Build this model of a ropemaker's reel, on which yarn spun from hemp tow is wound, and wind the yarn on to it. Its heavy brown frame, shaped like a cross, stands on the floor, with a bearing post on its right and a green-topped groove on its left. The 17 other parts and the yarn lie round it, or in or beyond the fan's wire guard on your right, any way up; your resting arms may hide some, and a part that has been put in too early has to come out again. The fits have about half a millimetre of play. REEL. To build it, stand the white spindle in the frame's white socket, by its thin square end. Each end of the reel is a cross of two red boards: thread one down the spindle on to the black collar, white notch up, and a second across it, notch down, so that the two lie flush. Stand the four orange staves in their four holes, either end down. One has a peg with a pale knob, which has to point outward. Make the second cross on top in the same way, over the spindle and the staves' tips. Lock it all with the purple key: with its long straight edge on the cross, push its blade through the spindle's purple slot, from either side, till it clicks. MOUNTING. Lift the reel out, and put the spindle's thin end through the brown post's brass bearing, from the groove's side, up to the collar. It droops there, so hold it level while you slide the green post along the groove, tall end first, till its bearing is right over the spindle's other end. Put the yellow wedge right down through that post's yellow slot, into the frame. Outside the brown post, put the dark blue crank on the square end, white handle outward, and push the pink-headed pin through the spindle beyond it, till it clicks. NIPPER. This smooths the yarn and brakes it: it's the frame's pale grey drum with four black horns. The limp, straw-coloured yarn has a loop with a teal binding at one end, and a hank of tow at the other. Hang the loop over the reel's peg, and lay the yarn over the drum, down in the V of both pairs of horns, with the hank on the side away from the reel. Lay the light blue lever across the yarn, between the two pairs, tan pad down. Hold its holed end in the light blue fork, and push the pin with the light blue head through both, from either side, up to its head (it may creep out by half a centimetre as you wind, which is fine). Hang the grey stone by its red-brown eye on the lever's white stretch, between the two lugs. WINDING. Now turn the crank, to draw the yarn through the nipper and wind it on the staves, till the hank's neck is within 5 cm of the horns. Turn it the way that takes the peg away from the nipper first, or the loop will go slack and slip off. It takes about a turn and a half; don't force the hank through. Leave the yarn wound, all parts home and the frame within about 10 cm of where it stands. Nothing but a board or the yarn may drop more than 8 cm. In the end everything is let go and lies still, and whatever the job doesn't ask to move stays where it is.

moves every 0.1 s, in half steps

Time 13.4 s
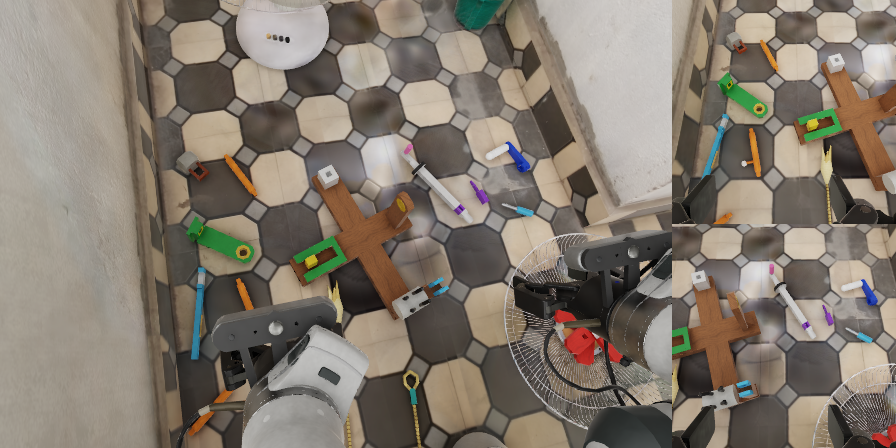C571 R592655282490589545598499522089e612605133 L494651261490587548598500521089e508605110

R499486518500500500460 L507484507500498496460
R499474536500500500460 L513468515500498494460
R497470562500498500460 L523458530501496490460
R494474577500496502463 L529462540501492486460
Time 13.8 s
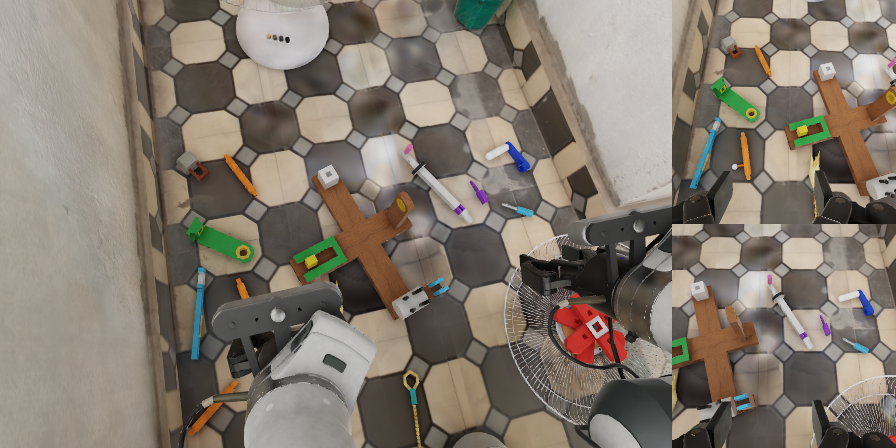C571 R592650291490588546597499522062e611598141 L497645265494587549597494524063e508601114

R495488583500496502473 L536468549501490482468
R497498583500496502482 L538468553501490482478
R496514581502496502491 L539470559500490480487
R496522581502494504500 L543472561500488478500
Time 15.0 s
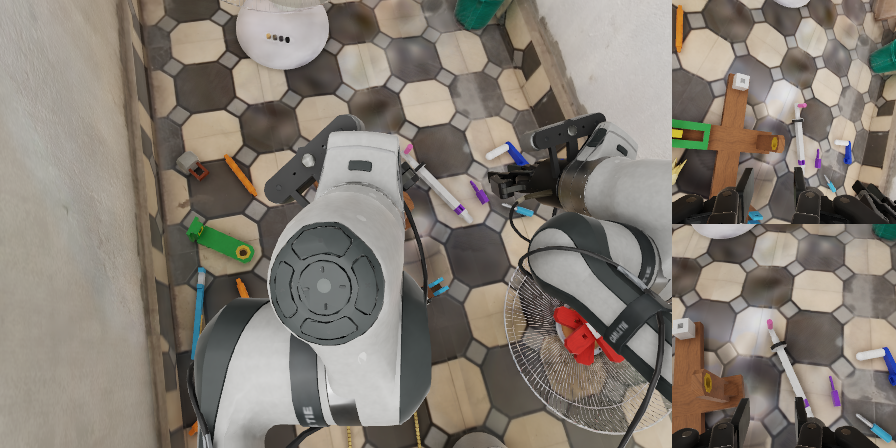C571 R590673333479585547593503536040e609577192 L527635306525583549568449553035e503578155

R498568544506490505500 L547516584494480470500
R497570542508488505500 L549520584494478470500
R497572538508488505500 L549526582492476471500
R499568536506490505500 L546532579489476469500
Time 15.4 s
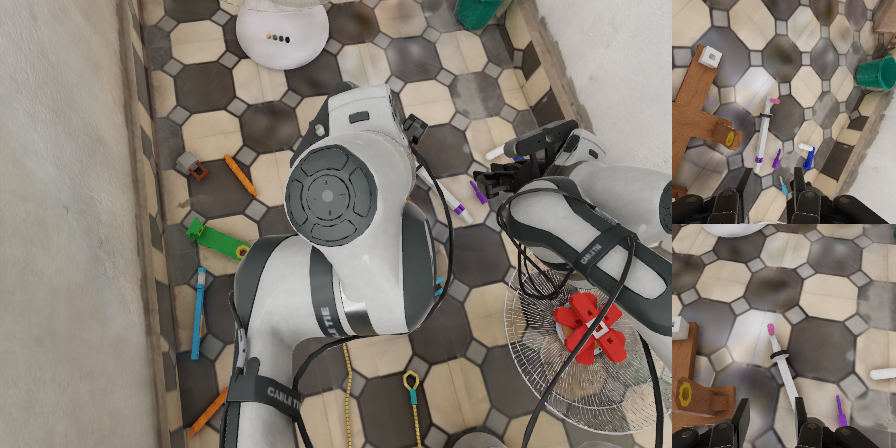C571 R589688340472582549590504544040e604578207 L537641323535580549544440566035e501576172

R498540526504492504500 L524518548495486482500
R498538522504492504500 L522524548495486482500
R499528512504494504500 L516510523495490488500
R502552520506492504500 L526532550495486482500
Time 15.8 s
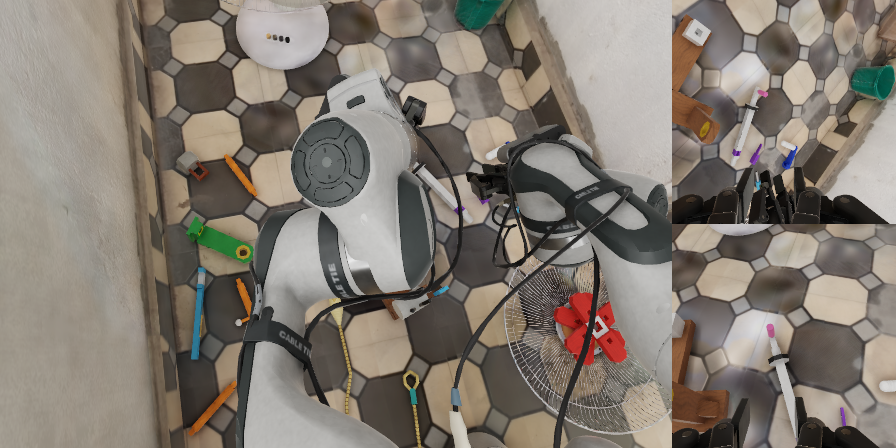C571 R589697343468580550587505549040e591580218 L541645332540578549530439573035e500578185

R496564524508488503500 L529544562490476475500
R500582528510486505500 L540560575488474471500
R500580526510486505500 L536568573486474471500
R496574524513486507500 L531564566486472471500
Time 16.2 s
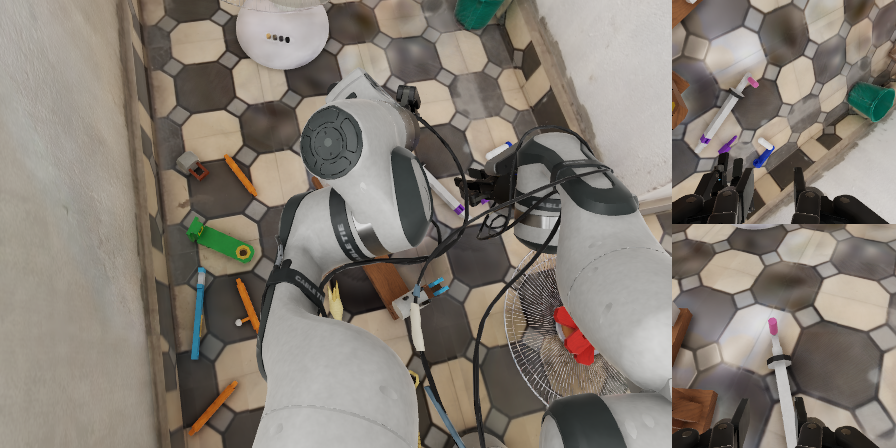C571 R588713348460576551582504558040e578588232 L548659346546574550502443582035e498582201

R500576520513486507500 L527570556484472473500
R499582518512486505500 L527576556484472475500
R497578516514486505500 L522580552484472477500
R497574516515486507500 L518580549486472477500
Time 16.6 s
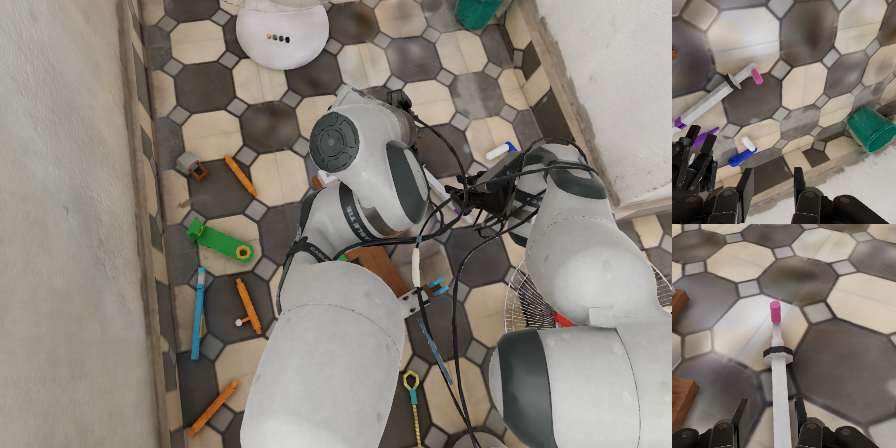C571 R588729350451569553575502567040e574598245 L553676356548572550474457586035e497591217

R501554512510490505500 L515582539486474479500
R503538510508494503500 L513584537486474479500
R496512506 L511584531484474481500
R496504502 L510584529487476483500
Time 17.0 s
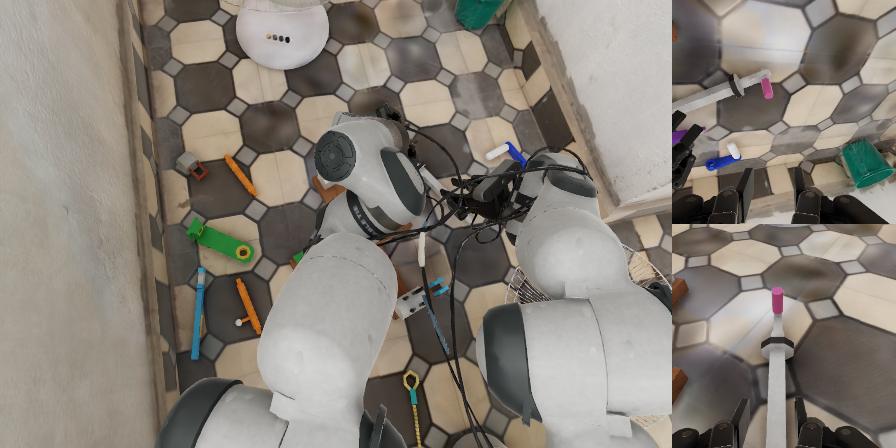C571 R588736351447566554572500570040e574604251 L556694362549570551453472584035e498601229

L508582523487478483500
L506582520487478485500
L503578516489480487500
L503572514489480489500
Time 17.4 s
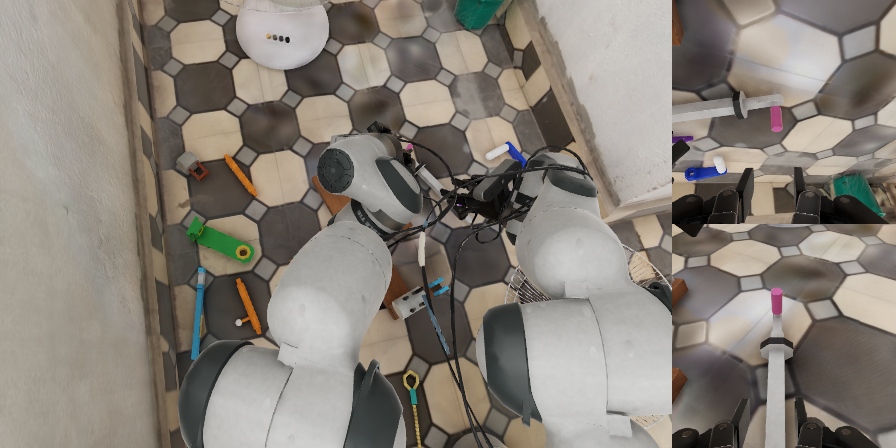C571 R588736351447566554572500570040e574604251 L556712365548571552438486577035e499611237

L501570510491484491500
L501566508493486493500
L501546508496490494500
L500532506498496496500
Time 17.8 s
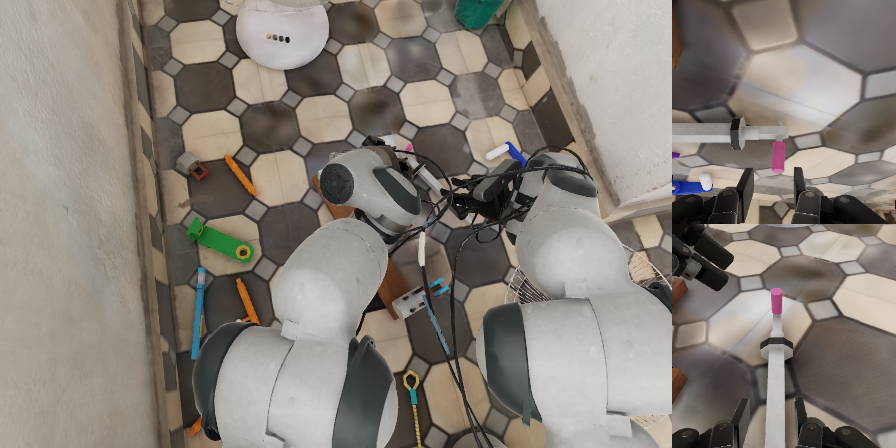C571 R588736352447566554572500569040e574604251 L557724366547571552431493572035e499619242

L498510504
hold
hold
hold
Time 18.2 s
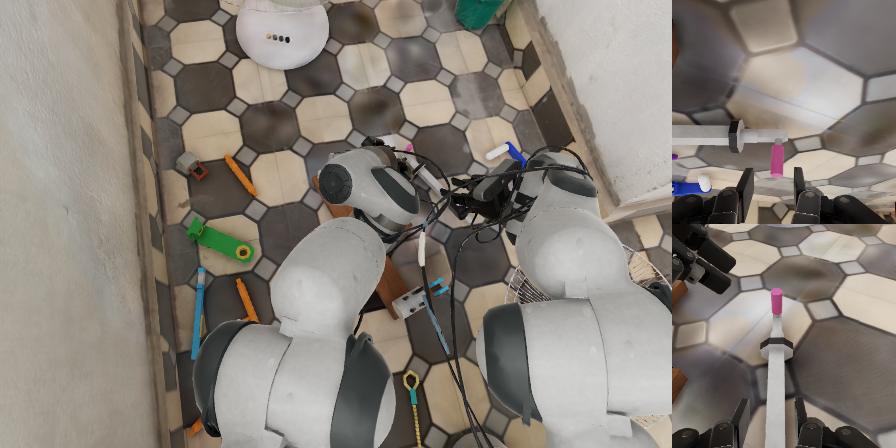C571 R588736352447566554572500569040e574604251 L557725367548571552431494572035e499620243

hold
hold
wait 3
R489516513 L513514513
R478530526 L524528524
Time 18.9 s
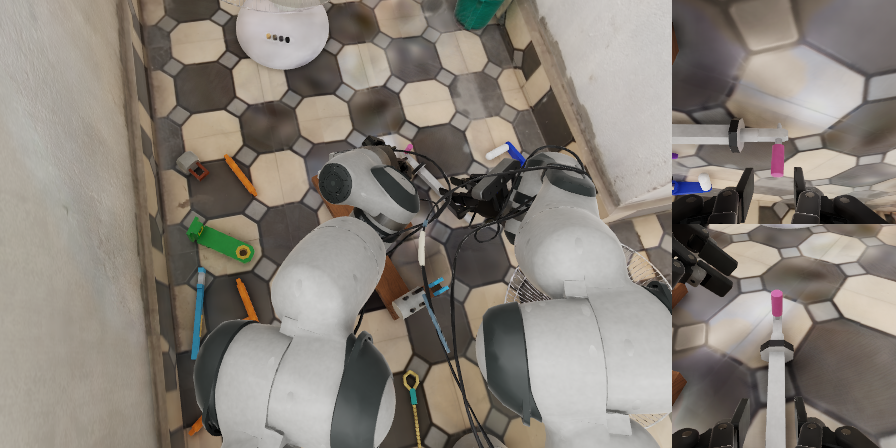C571 R587737353447565554572500569040e574606252 L558726368548571552431494572035e500622244

R469546537 L535546539
R467550541 L538550543
R475536534 L527536536
R484526523 L518524525
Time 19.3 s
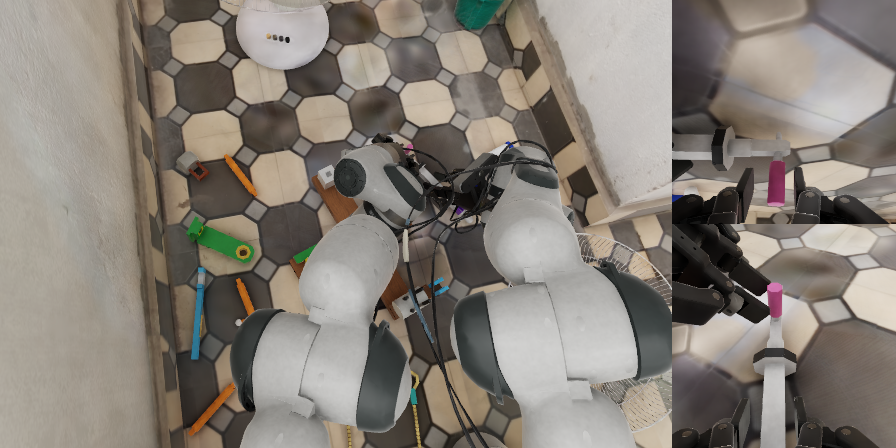C571 R580745360447566554572500570040e570614257 L564735374548571552431494572035e507632247

R495512510 L505510512
R500504504 L502504506
R502502502500500500460
R500502500500500500460
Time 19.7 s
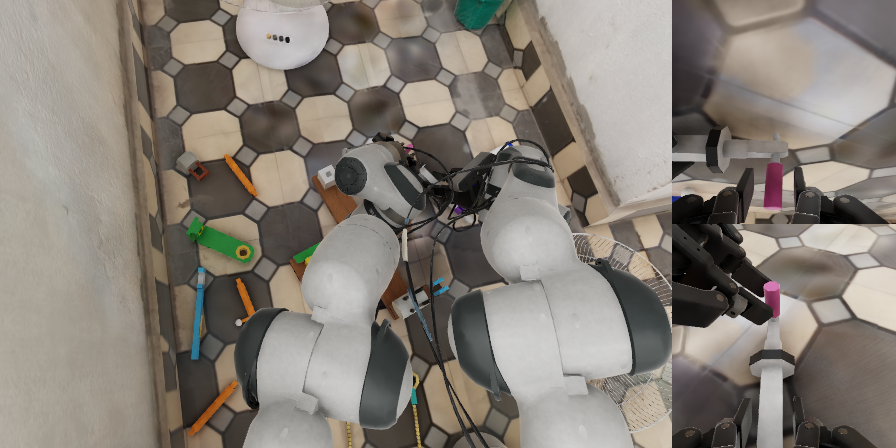C571 R580746361447566554572500569032e570615258 L565736375548571552431494572035e507634248

R500502500500500500463
R500502500500500500472
R500502500500500500480
R500502500500500500481
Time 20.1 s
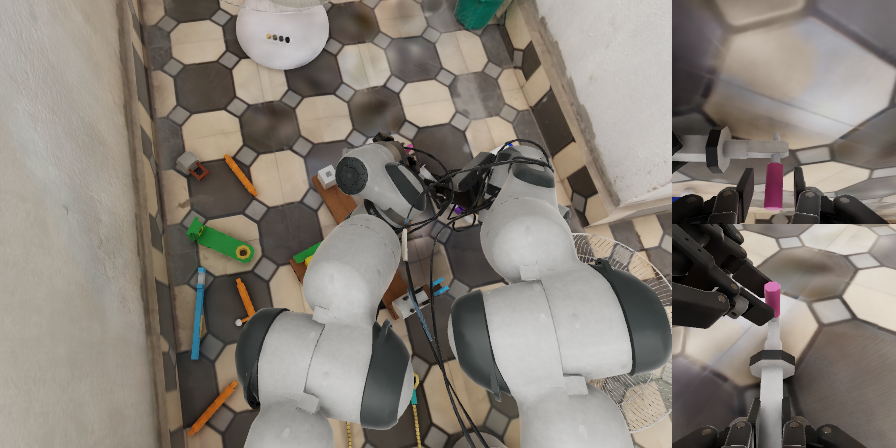C571 R580746361447565554572500569019e570615258 L565736375548571552431494572035e508634248

R500502500500500500481
hold
L502502500
L502502498502500502500
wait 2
L500500498500500500464
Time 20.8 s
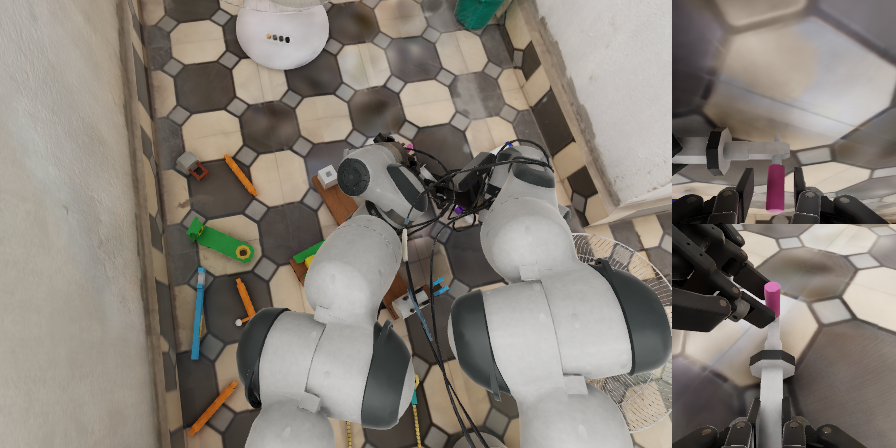C571 R580746361447565554572501569019e570615258 L565736375547571553431493572034e508634248

L498500500500500500464
L498500500500500500467
L500500500500500500476
L502500498500500500485
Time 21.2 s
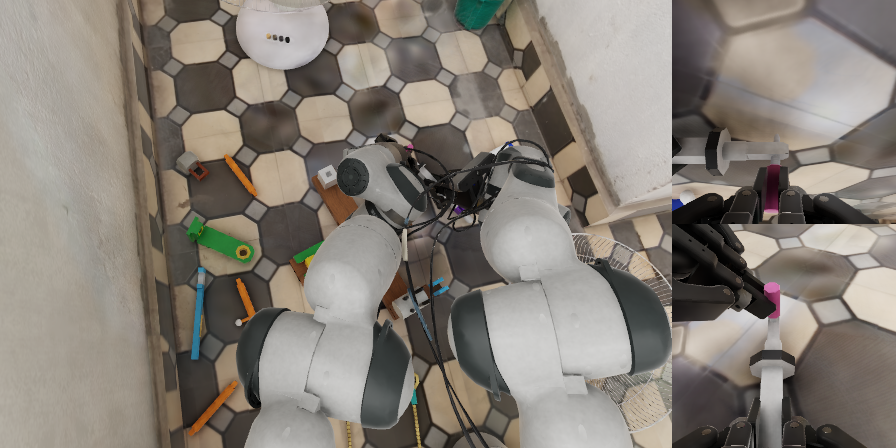C571 R580746361447565554572500569019e570615258 L565736375547571553431493572013e508634248

L500500498500500500486
L500500500500500500486
R500506500 L502494498
R500512500 L502486498
R500512500 L502478498
R502512500 L504476498
R502512500 L506472500
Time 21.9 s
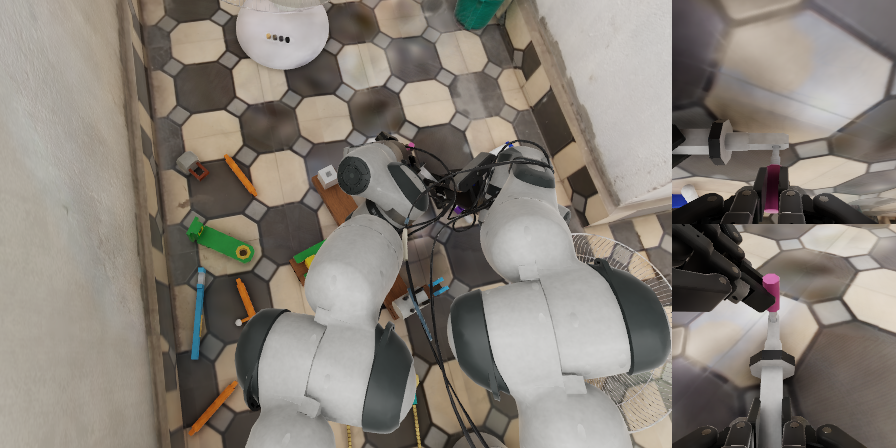C571 R580746361447565555572500569019e570615258 L565733375547571553431492572013e508632247

R502512500 L504478498
R502512498 L504488500
R502512498 L500490500
R502512498 L500488500
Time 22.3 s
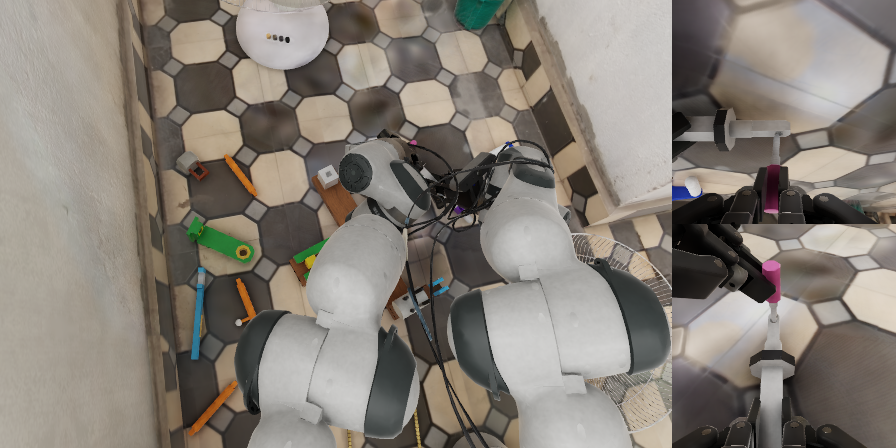C571 R580746361447565555572500569019e570615258 L566730375547571553431493572013e508630246

R502512498 L500486500
R502512498 L500488498
R502512498 L500494500
R502512498
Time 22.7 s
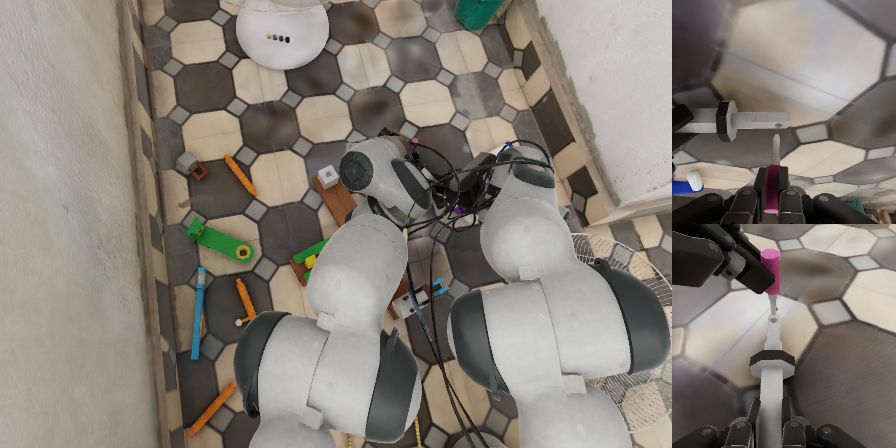C571 R580746361447565555572500569019e570615258 L566728375547571553431493572013e508628246

R502512498
R502512498
R502512498
R502512498
R502512498
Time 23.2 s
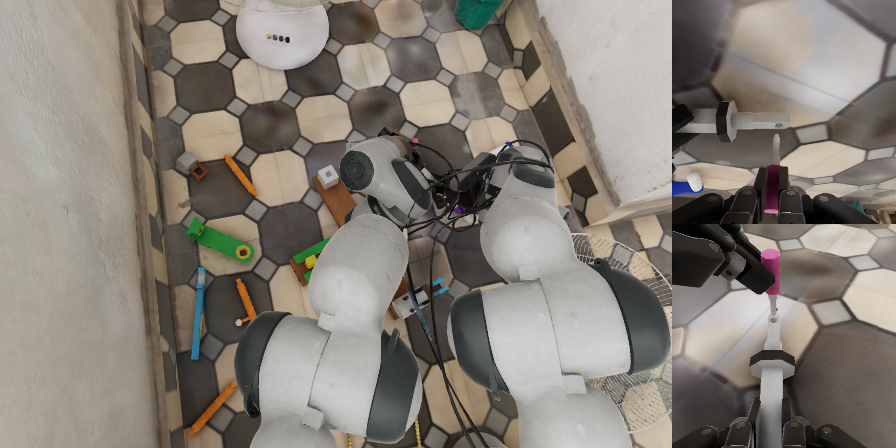C571 R580746361447565555572500569019e570615258 L566728375547571553431493572013e509628246

R502512498
R502512498
R502512498 L500480498
R502512498 L498462496500500502490
R502512498 L493440487498504506490
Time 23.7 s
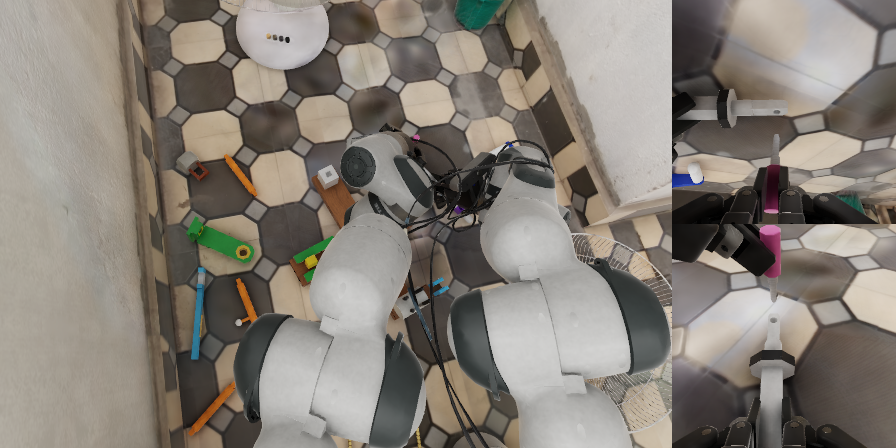C571 R580746361447565555572500569019e570615258 L566722375547571553431492572013e509624244

R502512498 L488434477497506510490
R502490498 L482430471497508512490
R502468498 L479430470499508514490
R498446498489510507490 L473434468499510514490
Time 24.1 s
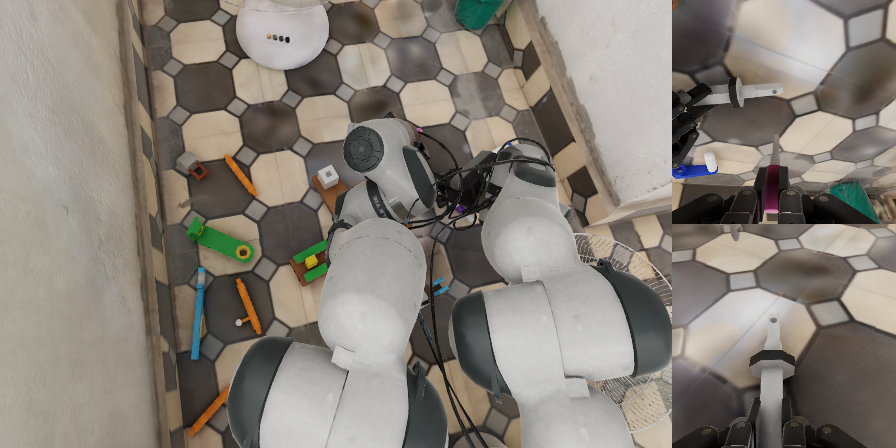C571 R580743361448566554573502568019e570613257 L562707370543575550437486576013e510611236

R492430497483522517490 L471434468499512514490
R490442495480526520490 L467434467501514512490
R487454493478528520490 L463436467503514514490
R486458495476528520490 L461442463503516514490
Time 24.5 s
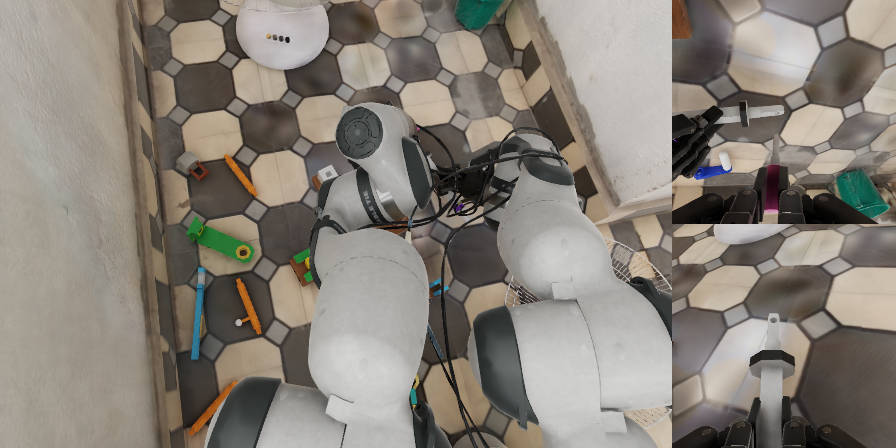C571 R578733361449566555584523550019e572605251 L555692364541579547447479582013e507600227

R486452497478530522490 L457442463503518514490
R484452495478530522490 L453444464505520514490
R483456493480530522490 L449448464505520514490
R479458494478528522490 L447456462507522515490
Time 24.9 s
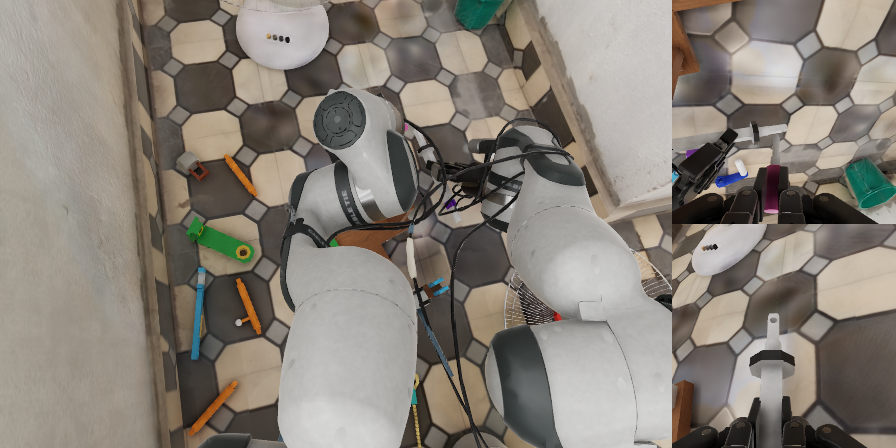C571 R575724361451567556587544524019e574599246 L545680357539581544462471588013e503591217

R477458494478530522490 L445458462507524515490
R478458496480530522490 L441462461509524513490
R476458496480530522490 L439464461509526513490
R473462494480528522490 L435474463511526515490
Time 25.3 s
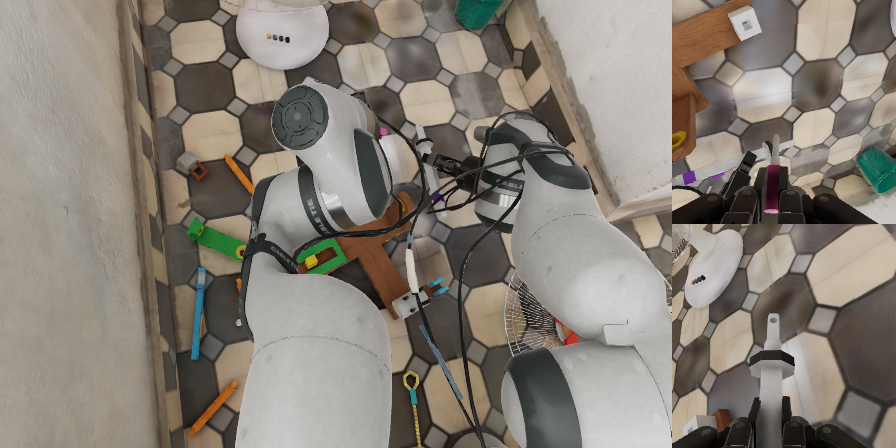C571 R570716361452567557580560497019e575595241 L532672349538582543482461590013e499585208

R474460496480528522490 L435478463511528515490
R469462494480530522490 L433488463511530515490
R469464492480530522490 L429490464511532515490
R467466495480530522490 L429500466513532515490
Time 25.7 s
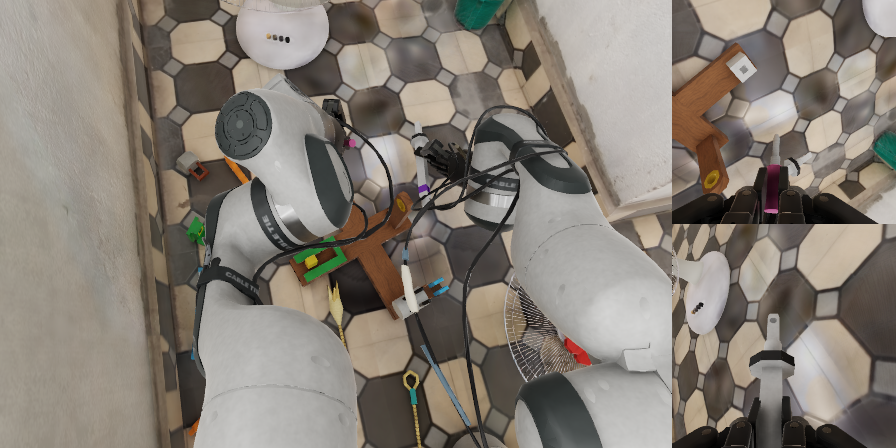C571 R563710361454568557565570470019e576591237 L516669342537583541507453588013e495582201

R467468495480530522490 L431508465515532515490
R467470495480530522490 L433520469517534515490
R463470495480530522490 L431526471517536515490
R464472497482530522490 L436536477517538515490
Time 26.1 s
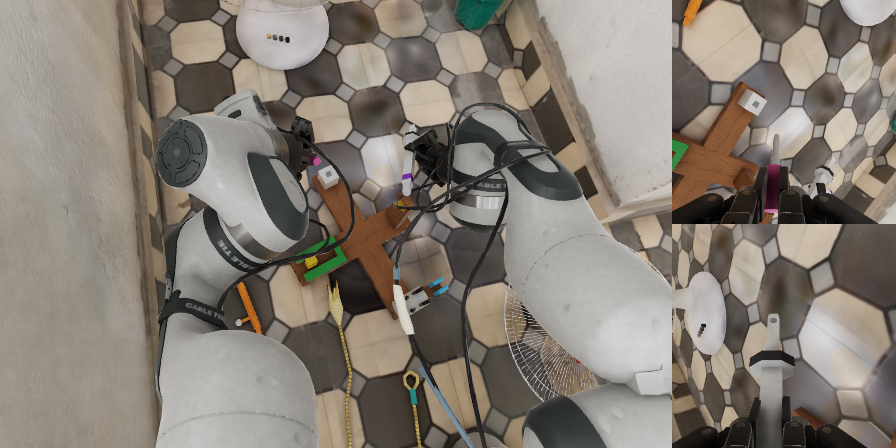C571 R556705360455569557543572446019e576589233 L501673336538583542535446576013e492581198

R464472497482530522490 L442542479517538515490
R462476497482532524490 L451552484519538514490
R462476497482532524490 L455558488519538516490
R460478497482530522490 L459562495521536516490
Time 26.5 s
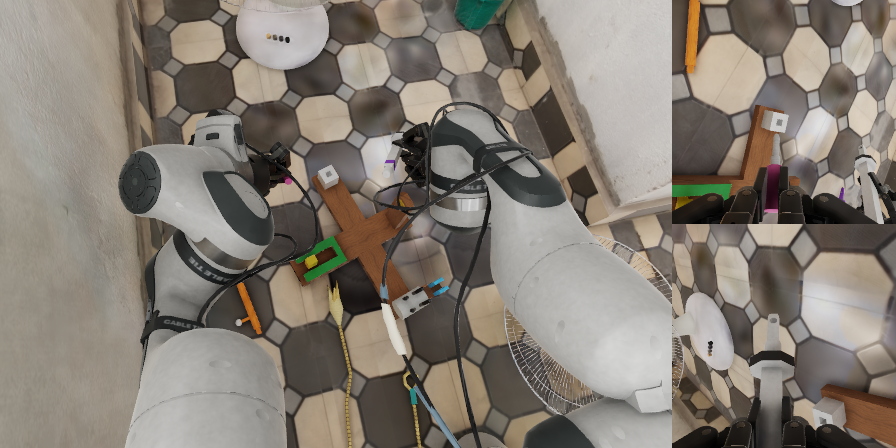C571 R548701359457569558515569429019e574588231 L490684332539582541561443555013e490582200

R460480497482530522490 L466564499521538516490
R460482497482532522490 L474568500523538516490
R460484497484532521490 L476570502523538516490
R458488497484530523490 L484568505525538516490
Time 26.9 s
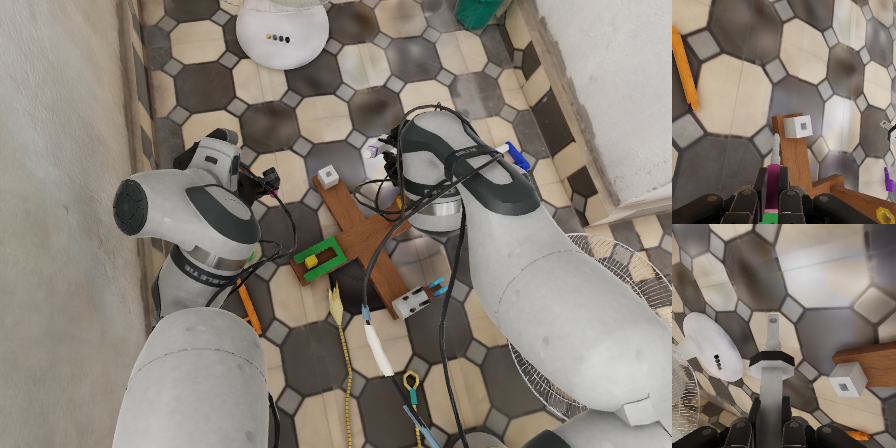C571 R539699358459570558486558420019e572589230 L485698331541580543580445525013e487585207

R460490499484530523490 L489568507525538516490
R462492501484532523490 L491570511526538518490
R458492501484532521490 L495570510526540518490
R456496500484532521490 L497568512528540518490
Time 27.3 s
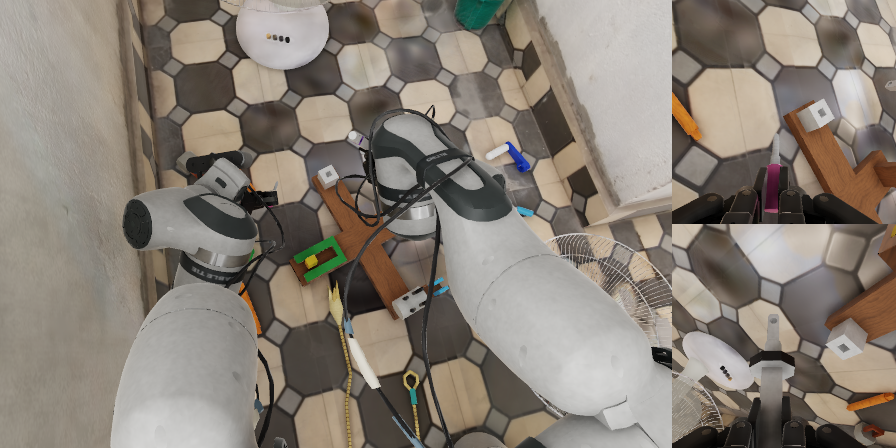C571 R530699358460571559457542420019e569590230 L483713332544578544589455490013e483590215

R458500499484532521490 L497566514528538518490
R460502499486532523490 L501566514530538518490
R460502501486532523490 L507566515530540520490
R462506503486532523490 L505566516532540520490
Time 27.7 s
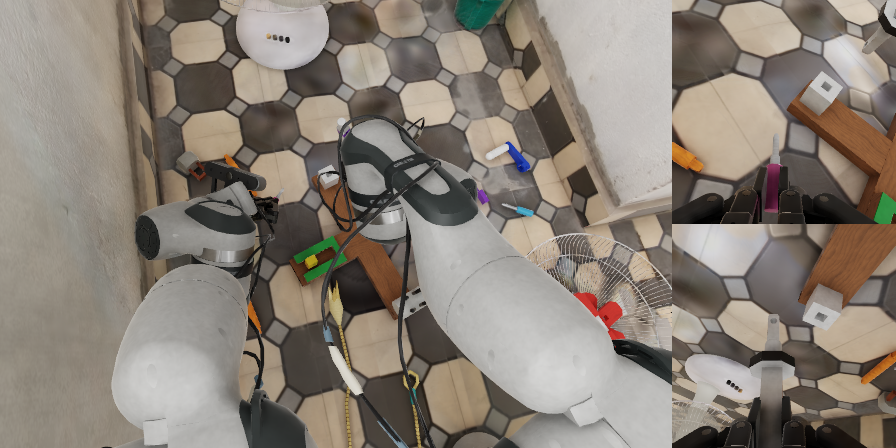C571 R522701357462571559433523430019e565592231 L484727334547575546586474456013e479597224

R462510501484532523490 L507566515532538520490
R466514501486532521490 L507558515529534516490
R470516502488530521490 L507552513525530516490
R478512504491522517490 L505534514519522513490
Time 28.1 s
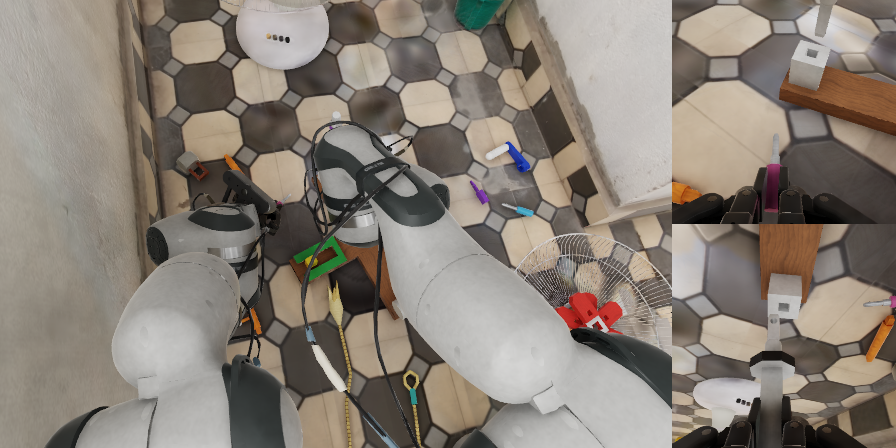C571 R515705357464572559417504445019e561596233 L485739337550572548574494433013e474605230

R486506503495514510490 L505522510513514507490
R496494502498508504490 L502508506506506504490
R498492502
R500492502
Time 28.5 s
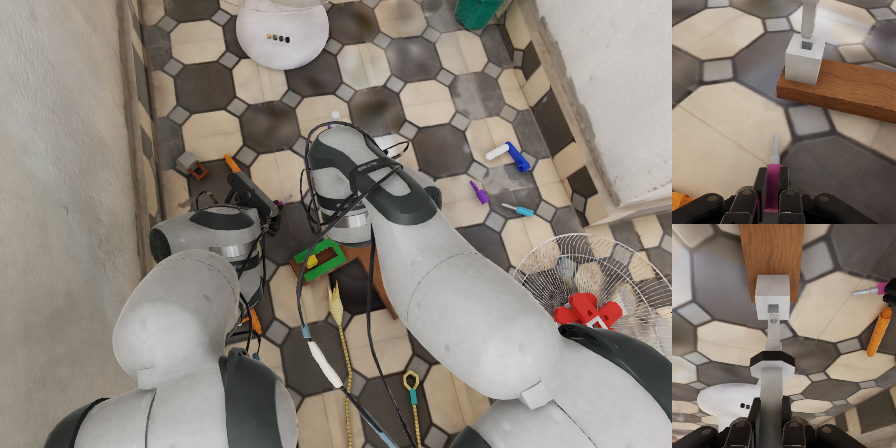C571 R513707357465572560414500449019e560597234 L485741337550572549571498429013e473607231

R500492504
R500492504
R500492502
R502494500
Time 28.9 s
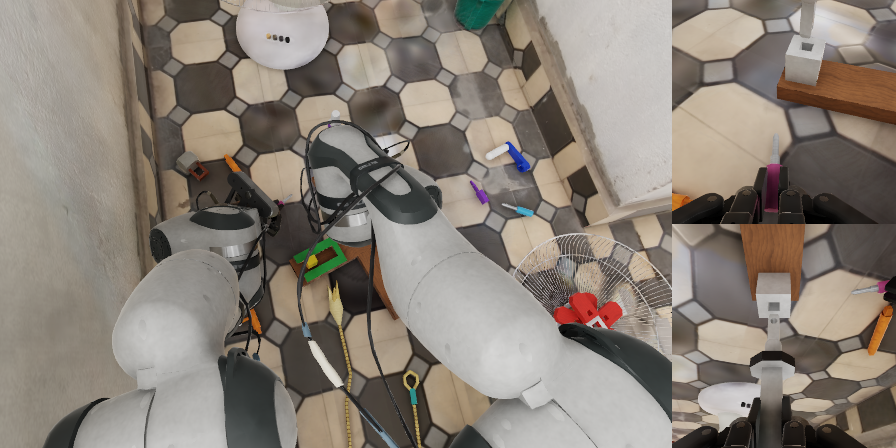C571 R513706357465572560414500449019e560597234 L485740338550571549571499429013e473607231

R500496500
hold
hold
hold
R502504498
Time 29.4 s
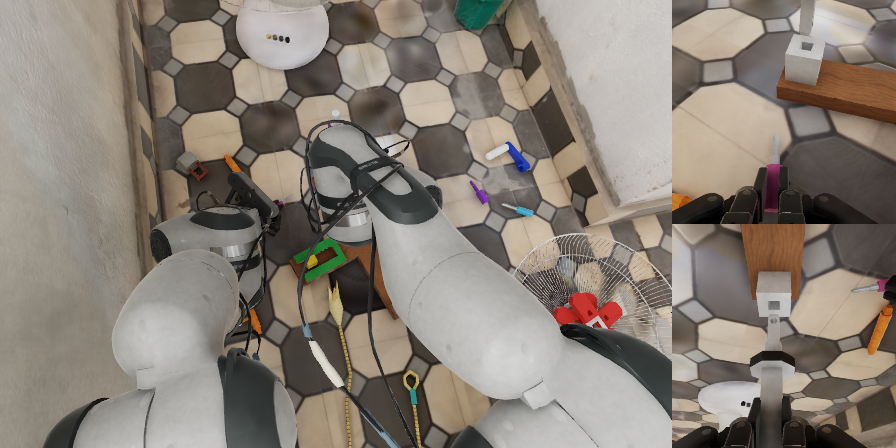C571 R513706357465572560414500449019e560597234 L485741338550571549571499429013e473607231

R502510498498500500490
R502512498
R500512500
R500514500
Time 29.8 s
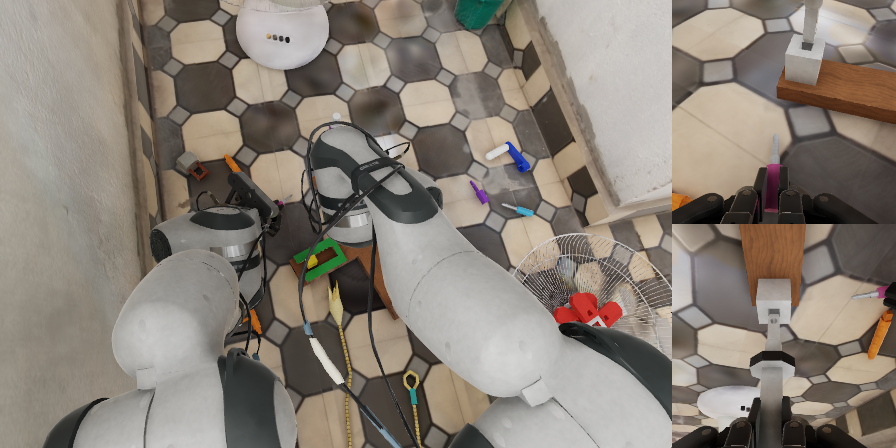C571 R514708356465572559414500449019e560597235 L485741338550571549571499429013e473607231

R498508502
R498502504
R496504504
R498514502
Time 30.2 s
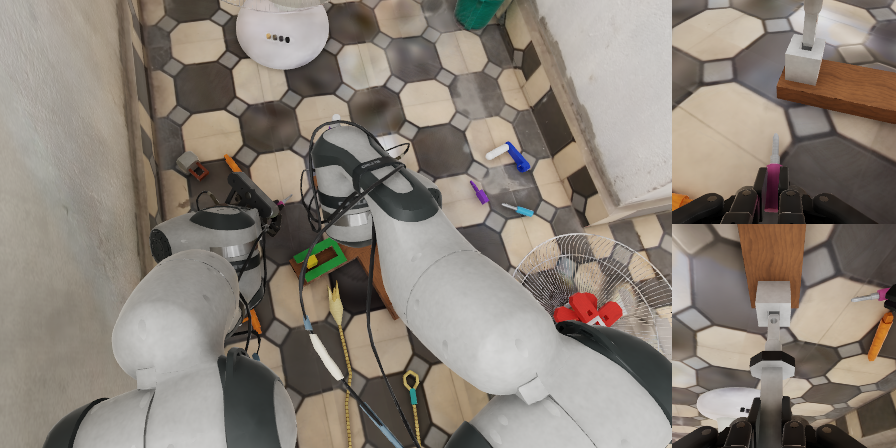C571 R514709356465572559414500449019e559598235 L485741338550571549571499429013e473607231

R498514502
R498512504
R500512502
R500512502
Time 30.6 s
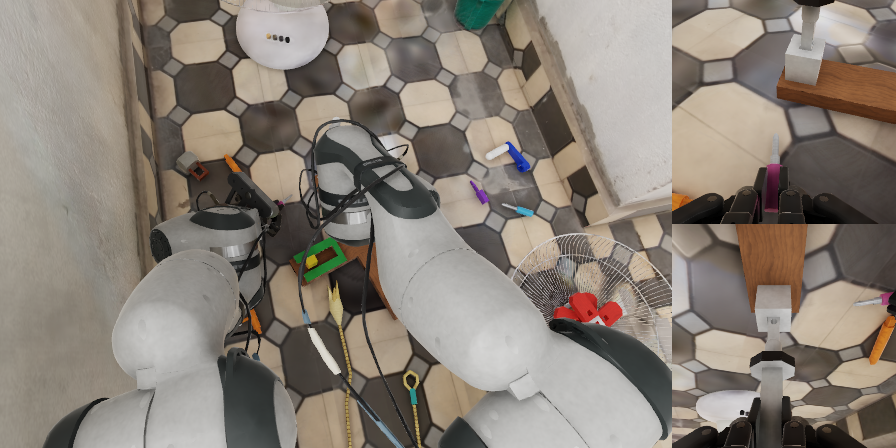C571 R514711357465572559414500449019e558599236 L485741338550571549571499429013e473607231

R500516500
R498516500
R498514502
R498512502
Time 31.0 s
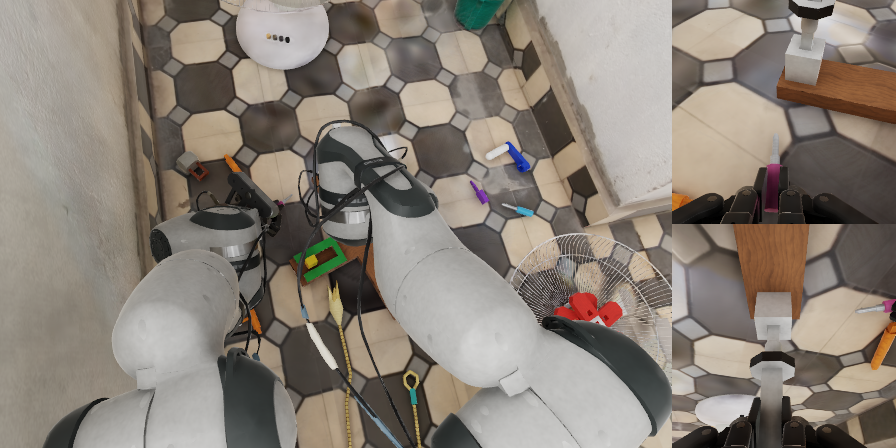C571 R514714357465572559414500449019e557600236 L485741338550571549571499429013e473607231

R498514502
R498512502
R498512502
R498512502
